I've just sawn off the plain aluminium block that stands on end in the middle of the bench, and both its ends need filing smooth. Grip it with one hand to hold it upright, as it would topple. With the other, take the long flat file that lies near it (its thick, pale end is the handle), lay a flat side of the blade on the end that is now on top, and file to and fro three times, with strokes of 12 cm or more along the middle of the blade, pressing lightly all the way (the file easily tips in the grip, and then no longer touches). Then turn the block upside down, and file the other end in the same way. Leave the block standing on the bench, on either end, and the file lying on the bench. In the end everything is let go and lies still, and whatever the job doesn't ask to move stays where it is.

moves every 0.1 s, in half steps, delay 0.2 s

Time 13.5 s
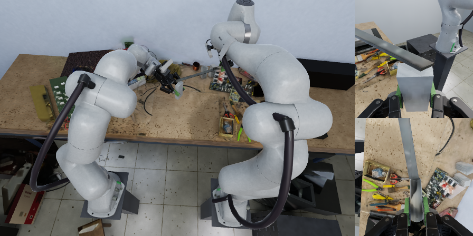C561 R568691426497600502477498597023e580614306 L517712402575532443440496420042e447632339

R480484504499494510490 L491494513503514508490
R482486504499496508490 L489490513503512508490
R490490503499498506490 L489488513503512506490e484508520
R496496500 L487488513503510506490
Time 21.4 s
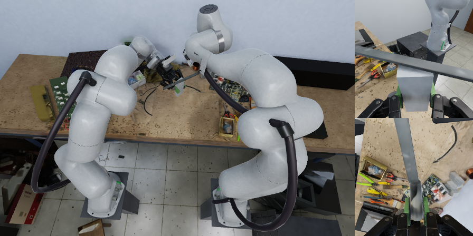C561 R550692424514599507463499593023e575614304 L517707402567535435432495427042e446634342

R609500521507520487490
R602500517505518489490
R545500511505506489490
R487500505505494489490
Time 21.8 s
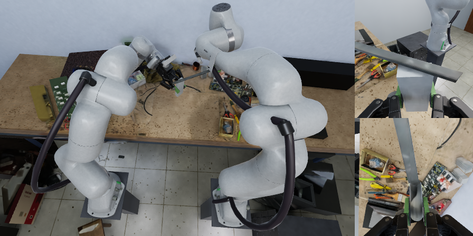C561 R564693426516599506472499596023e577614305 L517707402567535435432495427042e446634342

R444500500505486487490
R421500494507482487490
R415500491507480487490
R417500491507480487490
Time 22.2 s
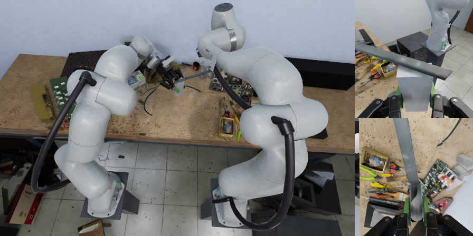C561 R563693426517598506471499596023e577614305 L517707402567535435432495427042e446634342

R420498488507480487490
R422498486507480487490
R424498486507480487490
R424498482509480487490
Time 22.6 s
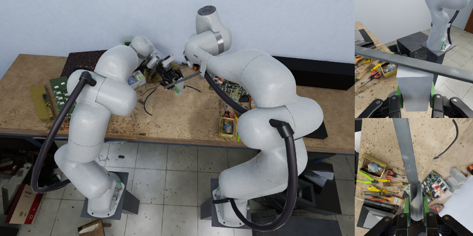C561 R548693423517598508462499592023e575614304 L517707402567535435432495427042e446634342

R421498480509480487490
R428498482509482487490
R484498500509494487490
R540500518509504487490
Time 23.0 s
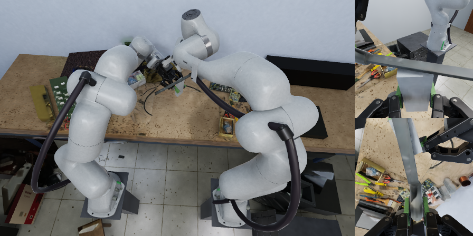C561 R534693419518598511453499588023e573614303 L517707402567535435432495427042e446634342

R580500532509512487490
R605500537507516487490
R611500538507518489490
R611500536507518489490
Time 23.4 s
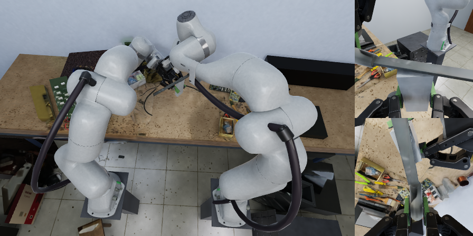C561 R535693420521597512454499589023e572614303 L517707402567535435432495427042e446634342

R608500533507518489490
R606500529507518487490
R603498527507518487490
R605498525507518487490
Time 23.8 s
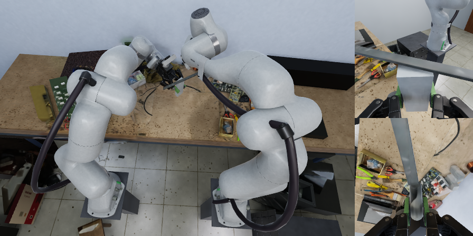C561 R550693424523597510463499593023e574614304 L517707402567535435432495427042e446634342

R603498521507518489490
R596500518505516489490
R574500516505512489490
R548498513505506489490
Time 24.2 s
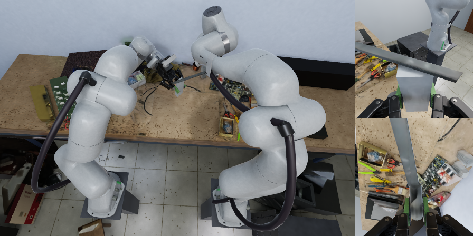C561 R564693426526596508472499596023e576614304 L517707402567535435432495427042e446634342

R525498511505502489490
R507486507503498490490 L498500500489500495490
R499476506501498490490 L498500500479500490490
R492468505499498492490 L500500502473498489490
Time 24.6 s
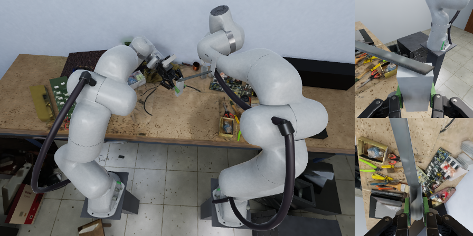C561 R570693427526596507476499597023e577614305 L517707402567535435432495427042e446634342

R494470505497498492490 L501506508475498491490
R495470507497498492490 L503512512473498493490
R493474509497498494490 L505514512473498493490
R493476509495498494490 L507512513471500493490
